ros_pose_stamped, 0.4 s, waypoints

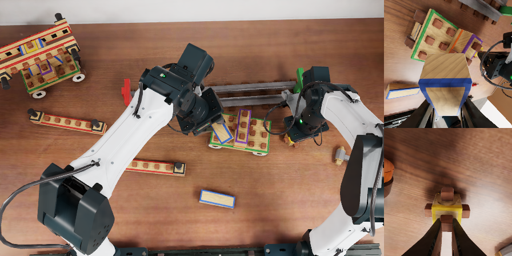R 322 -267 47, 0 1 -100, 27 -96 -1, 13. L 307 -29 194, 1 -51 -86, 34 -81 48, 31. Camera 31 29 898, 35 0 -94, -3 -100 -1
right_pose: {position: {x: 0.3218, y: -0.2673, z: 0.0470}, orientation: {x: -0.991, y: -0.136, z: 0.001, w: 0.004}}
right_gripper: {position: 0.0125}
left_pose: {position: {x: 0.3074, y: -0.0290, z: 0.1939}, orientation: {x: 0.950, y: 0.170, z: -0.043, w: 0.259}}
left_gripper: {position: 0.0307}

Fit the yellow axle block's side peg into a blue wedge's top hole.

right_pose: {position: {x: 0.3178, y: -0.2600, z: 0.0999}, orientation: {x: -0.987, y: -0.161, z: -0.009, w: 0.005}}
right_gripper: {position: 0.0000}
left_pose: {position: {x: 0.3073, y: -0.0290, z: 0.1941}, orientation: {x: 0.950, y: 0.169, z: -0.044, w: 0.258}}
left_gripper: {position: 0.0000}
